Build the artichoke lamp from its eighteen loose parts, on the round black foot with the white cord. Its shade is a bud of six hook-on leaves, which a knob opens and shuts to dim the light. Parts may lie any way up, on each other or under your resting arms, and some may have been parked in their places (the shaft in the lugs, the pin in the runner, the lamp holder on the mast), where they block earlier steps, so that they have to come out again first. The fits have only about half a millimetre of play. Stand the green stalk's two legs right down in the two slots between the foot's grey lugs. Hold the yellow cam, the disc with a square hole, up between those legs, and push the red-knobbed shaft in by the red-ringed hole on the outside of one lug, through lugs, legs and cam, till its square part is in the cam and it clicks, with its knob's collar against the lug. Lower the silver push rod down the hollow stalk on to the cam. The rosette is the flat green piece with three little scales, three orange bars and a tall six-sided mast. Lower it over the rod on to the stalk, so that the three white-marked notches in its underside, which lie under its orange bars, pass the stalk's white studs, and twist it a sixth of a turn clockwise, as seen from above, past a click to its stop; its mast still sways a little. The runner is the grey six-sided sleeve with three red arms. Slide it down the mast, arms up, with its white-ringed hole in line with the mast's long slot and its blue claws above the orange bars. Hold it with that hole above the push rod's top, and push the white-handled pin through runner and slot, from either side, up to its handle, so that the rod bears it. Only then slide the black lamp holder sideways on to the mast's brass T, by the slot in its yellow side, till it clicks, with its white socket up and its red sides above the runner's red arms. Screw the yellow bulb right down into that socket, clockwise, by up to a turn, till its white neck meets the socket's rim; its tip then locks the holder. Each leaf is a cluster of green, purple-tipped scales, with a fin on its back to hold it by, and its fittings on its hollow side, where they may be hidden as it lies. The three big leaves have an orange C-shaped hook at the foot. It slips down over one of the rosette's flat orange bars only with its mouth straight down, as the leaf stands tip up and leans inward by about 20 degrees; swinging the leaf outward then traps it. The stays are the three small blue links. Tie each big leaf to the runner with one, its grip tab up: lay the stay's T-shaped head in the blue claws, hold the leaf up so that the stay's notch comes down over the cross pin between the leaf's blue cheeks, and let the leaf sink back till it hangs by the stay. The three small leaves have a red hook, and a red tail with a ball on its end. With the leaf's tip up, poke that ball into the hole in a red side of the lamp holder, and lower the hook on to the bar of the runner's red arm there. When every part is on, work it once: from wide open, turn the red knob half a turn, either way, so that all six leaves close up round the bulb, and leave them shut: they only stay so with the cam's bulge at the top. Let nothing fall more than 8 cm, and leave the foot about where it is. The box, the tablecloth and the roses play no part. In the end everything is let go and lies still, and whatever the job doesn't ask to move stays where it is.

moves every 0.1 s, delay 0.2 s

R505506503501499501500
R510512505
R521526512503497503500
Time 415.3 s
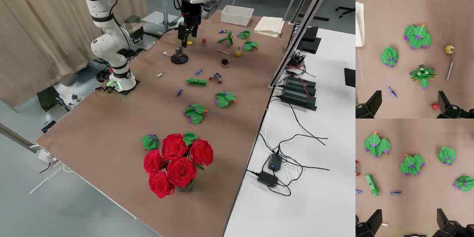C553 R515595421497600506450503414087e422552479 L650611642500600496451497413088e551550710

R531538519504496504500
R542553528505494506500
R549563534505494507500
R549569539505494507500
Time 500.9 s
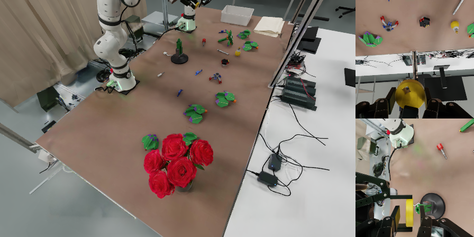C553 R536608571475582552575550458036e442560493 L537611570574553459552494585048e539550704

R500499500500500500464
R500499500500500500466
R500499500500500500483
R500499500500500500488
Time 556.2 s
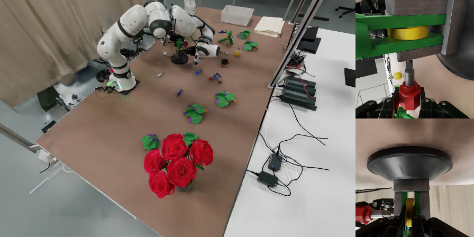C553 R507696577426534558438500422012e475598495 L521695598587542473465590527033e477576694

L496499494
L496499494
L496499494
L496499494
L496499494
L496499494
L496499494
L496499494
L496499494
L496499494
L496499494
L496499494
L496499494
L496499494
L496499494
L496499494
L496499494
L496499494
L496499494
L496499494
L497499497
L499499499
L501499502
L502499502
L502499502
L502499502
L501499502
L502499502
L501499502
L501499502
L501499502
L501499502
L501499502
L501499502
L501499502
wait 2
L500499502
L500499502
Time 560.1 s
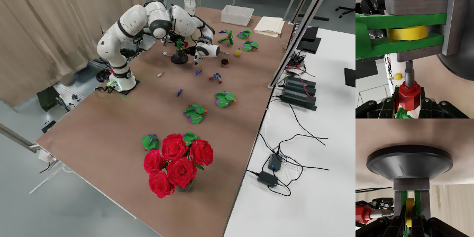C553 R507696577426533559437500422012e475598495 L521695598586542471466590527033e477576694

L500499502
L500498502
L500498502
L500498502
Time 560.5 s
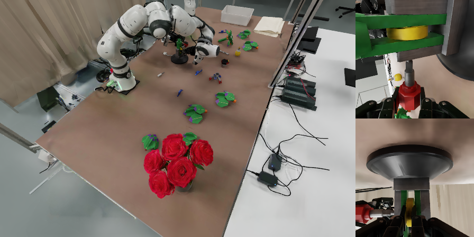C553 R507695577426533559437500422012e475598495 L521696598586542471465590527033e477576695

L500499502
L501499502
hold
hold
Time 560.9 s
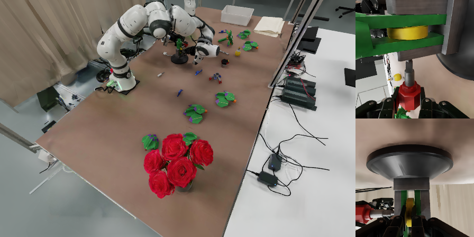C553 R507695577426533559437500422012e475598495 L521695598586542471465590527033e477576695

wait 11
L499499499
L498500497
L496500496
L495500494
L494500493
L493500491
L494500492
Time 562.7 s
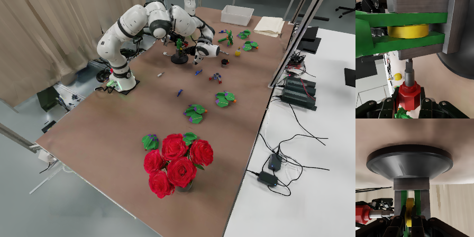C553 R507695577426533559437500422012e475598495 L521695598586542471465590527033e478575695

L494501493
L494501493
L494501493
L494501493
L494502493
L494503493
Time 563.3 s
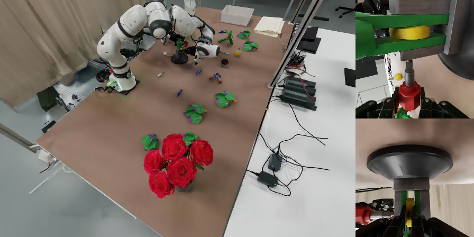C553 R507695577426533559437500422012e475598494 L521694598586542471465590526033e478575695

L494503493
L494503493
L494503493
L494503493
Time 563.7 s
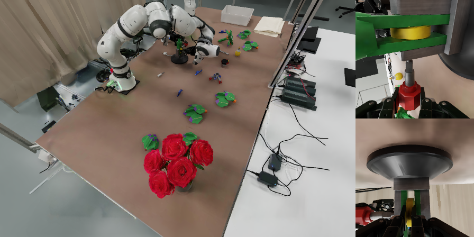C553 R507695577426533559437500422012e475598494 L521694598586541472465590526033e478576694

L494503493
L495503493
L496503493
L496503493
L496503493
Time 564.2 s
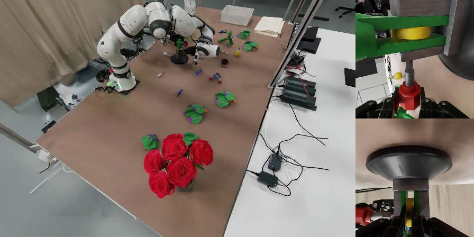C553 R507696577426533559438499422012e475598494 L521695598586542472465590526033e478576694

L496503493
L496503493
L496503493
L496503493
L496503493
L496503493
L496503493
L496503493
L496503493
L496503493
L496503493
L496503493
L496503493
L496503493
L496503493
L496502493
L496502493
L496502493
L496502493
L496502493
L496502493
L497502494
L497502496
L497503496497502497490
L497504495495502495490
L499504494493502492490
L500504493491502490490
L501501493494502493490
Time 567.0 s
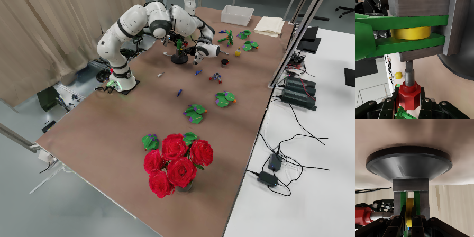C553 R507696577426533558438499422012e475598495 L520695598587540472466591525033e476577694

L501499493497503496490
L499497494501502503490
L497497496504502508490
L495498497507502512490
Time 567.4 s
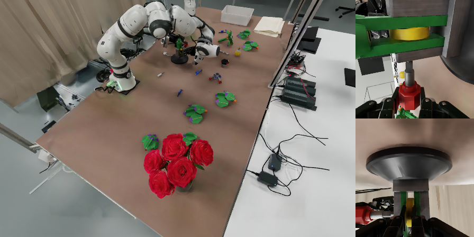C553 R507696577426534558438499422012e475598495 L521695598589535471471593522033e474580694

L494500498510502516490
L495502497509503516490
L495504497507503515490
L497504495503503510490
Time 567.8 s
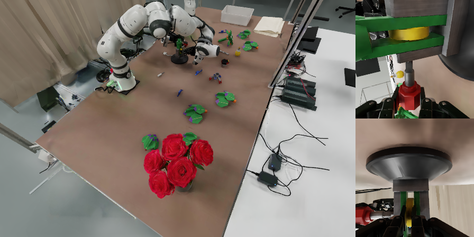C553 R507696577426534558438499422012e475598495 L521695598587543475465589529033e477577693

L499504494500503505490
L499501494496503498490
R500498501 L500498493492503494490
R500498501 L498498494491503492490
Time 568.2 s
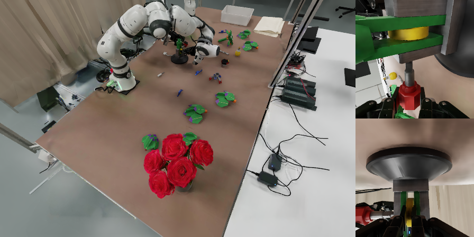C553 R507696577426534558438499422012e475598495 L521695598584548476460586531033e480574693

L497497495490503490490
L498498495494503493490
L498499494497503497490
L498499494498503499490
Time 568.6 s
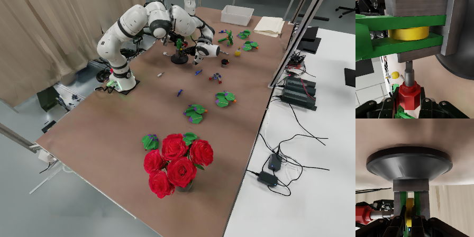C553 R507696577426534558438499422012e475598495 L520695598587542474465590527033e478576693

L498499494499503501490
L498499494499503501490e502498500
L498499494499503501490
L498499494499503501490
L498499494499503501490
L498499494499503501490
L498499494499503501490
L498499494499503501490
L498499494499503501490
L498499494499503501490
L498499494499503501490
L498499494499503501490
L497499491499503501490
L495499489499503501490
L493499486499503501490
L491499484499503501490
L489499482499503501490
L488499481499503501490
L487499479499503501490
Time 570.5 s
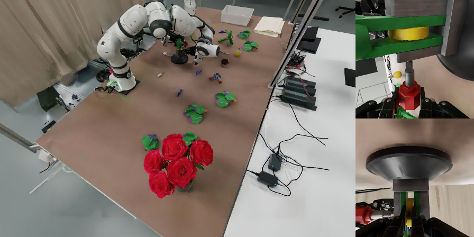C553 R507696577426534558438499422012e475598495 L520695598587542474465590527033e477577693

L485499478499504501490
R501499502 L484500477499504501490
R501499502 L483500476498504501490
R501499503 L483500476498504501490
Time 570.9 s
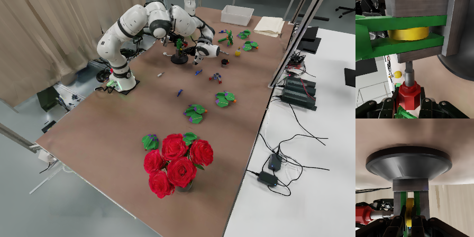C553 R507696576426533558438499422012e475598495 L520695598587542475465590527033e477577693

R501499503 L484500477498504501490
R501499504 L484500477498504501490
R502500504 L484500477499504501490
R502500504 L484500477499504501490
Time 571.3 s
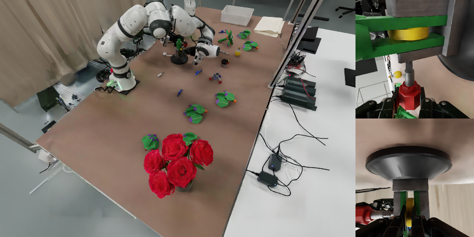C553 R507696576426533558438499421012e475598495 L520695598587542475465590526033e477577692

R502500504 L485500477498505501490
R502500504 L485500477498505501490
R502500505 L485501477498505501490
R502500505 L485501477498505501490
R502500505 L485501477498505501490
R502500505 L485501477498505501490
R502500505 L485501477498505501490
R502500505 L485501477498505501490
R502500505 L500500500500500500490
R502500505
R502500505
R502500505
R502500505 L499500498499503501490
R502500505 L498500497498505501490
R502500505 L498501497496505498490
R502500505 L498503497494505496490
R502500505 L499503496492505493490
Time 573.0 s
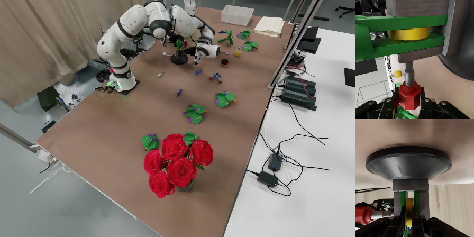C553 R507696576426533558438499421012e475598495 L520695597588541475465590527033e477577692

R502500504 L501503494491504491490
R502500504 L501500494494504493490
R502500504 L502496494497504496490
R502500504 L500496495501503502490
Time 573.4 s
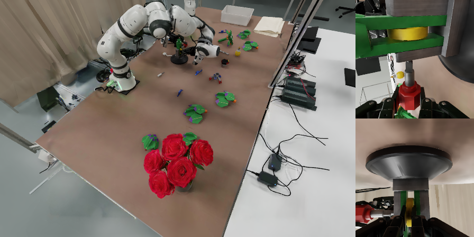C553 R507696576425533558438499421012e475598495 L520695597589535472470593522033e475579693

R502500504 L498495497505503508490
R502500504 L496497498508503511490
R502500504 L495499499510503515490
R502500504 L495502499509502515490
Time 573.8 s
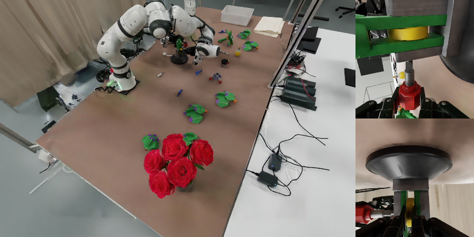C553 R506696576425533558438499421012e475598495 L520695597589537472470592525033e476579693

R502500504 L496505499507502514490
R502500504 L498504497503502509490
R502500504 L500504496500502504490
R502500504 L500501495496502498490
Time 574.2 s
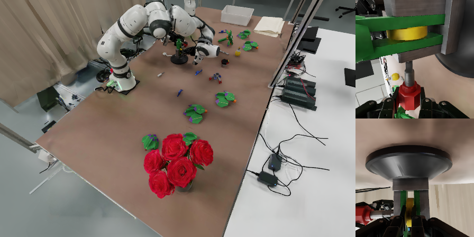C553 R506696576425533558438499421012e475598495 L520695597584548475461586532033e480574692

R502500504 L501498495493502494490
R502500504 L499497496491502492490
R502500504 L497497497491502490490
R501501504 L497498497494502493490
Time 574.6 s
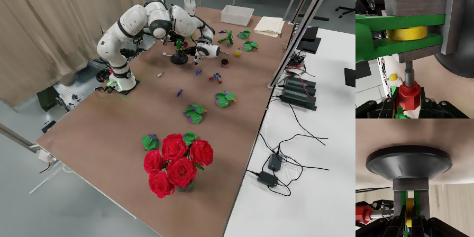C553 R507695576426533558438499421012e475598495 L520695597585547474461587530033e480574692

R501501503 L498499496497502497490
R501501503 L498500495
R501501503 L498499495
R501501503 L498499495
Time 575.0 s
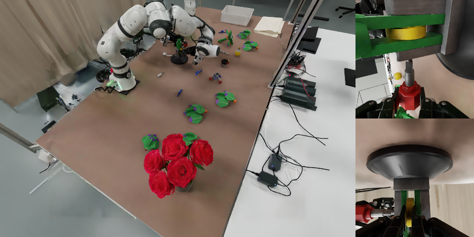C553 R507695576425533558438499421012e475598495 L520695598587542473465590527033e478576693

R501501503 L498499495
R501501503 L498499495
R501501503 L498499495
R501501503 L498499495
R501501503 L498499495
R501501503 L498499495
R501501503 L498499495
R501501503 L498499495
R501501503 L498499495
R501501503 L498499495
R501501503 L495499492
R501501503 L493499489
R501501503 L492499487
R501501503 L491499485
R501501503 L489499484
R501501503 L488499482
R502501503 L487499480
R502502503 L486499478
R502502504 L485500477499503500490
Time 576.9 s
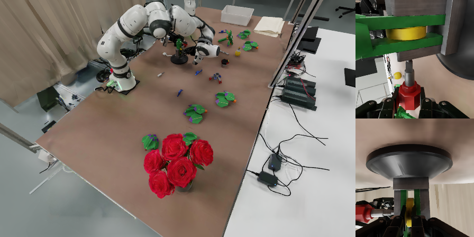C553 R507695576425533558438499421012e475598495 L520695598587542474465590527033e477576693

R502502504 L486500477499503501490
R502502504 L486500477498504501490
R502502504 L486500477498504501490
R502502504 L486500477498504501490
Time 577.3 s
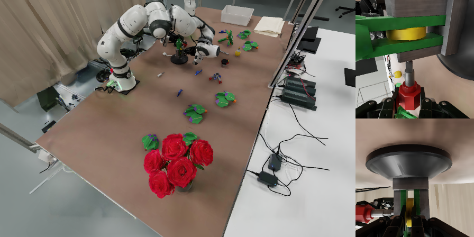C553 R507695576425533558438499421012e475598495 L520695598587542475465590527033e477577693

R502502504 L486500477498504501490
R502502504 L486500477498505501490
R502502504 L486500477498505501490
R502502504 L486500477498505501490
R502502504 L486500477498505501490
R502502504 L486500477498505501490
R502502504 L486500477498505501490
R502502504 L486500477498505501490
R502502504 L486500477498505501490
R502502504 L500500500500500500490
R502502504
R502502504
R502502504
R502502504 L499500497499502500490
R502502504 L499500495498505501490
R502502504 L499501495496505498490
R502502504 L499502495494505496490
R502502504 L500503494492504493490
R502502504 L502503492491504491490
R501501504 L502499492493504493490
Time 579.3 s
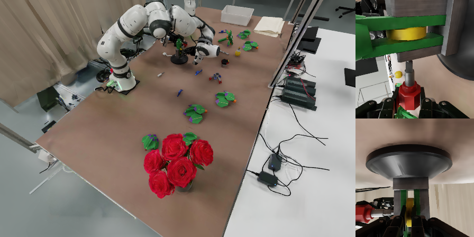C553 R507695576425533558438499421012e475598495 L520695598588540474466591525033e476578693

R501501504 L502496491497504496490
R501501503 L500495493501503502490
R501501503 L497494495505503507490
R501501503 L495496496508503511490
